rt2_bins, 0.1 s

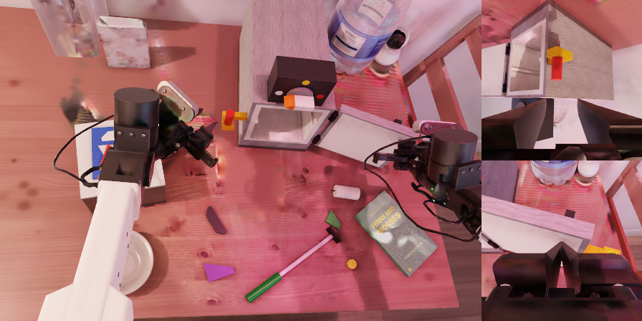R 461 -249 185, 74 -9 -67, -9 -100 3, 0. L 494 150 218, 58 -64 -50, 74 68 -2, 36. Camera 147 201 847, 38 -16 -91, -6 -99 15

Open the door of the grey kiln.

0 125 128 135 128 129 128 255 127 129 130 127 128 130 151
